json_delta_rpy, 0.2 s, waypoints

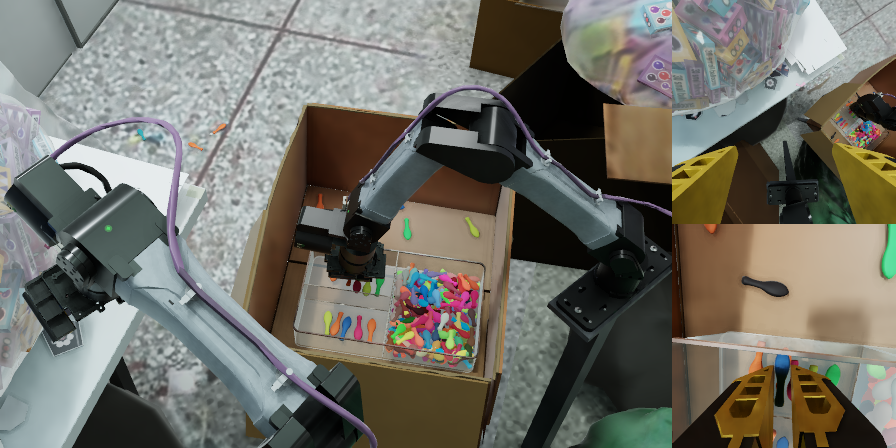R 346 -77 -145, 28 -17 -94, -68 -73 -7, 12. L 277 349 303, 46 -2 -89, 0 -100 2, 93. Camera -279 463 1094, 47 -38 -80, -63 -78 0

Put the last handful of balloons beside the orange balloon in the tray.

{"right": {"position": {"x": 7.0, "y": 10.1, "z": 5.4}, "rotation": {"roll": 2.4, "pitch": -0.7, "yaw": 0.3}, "grip": 0.00}, "left": {"position": {"x": -0.1, "y": -0.2, "z": 0.3}}}
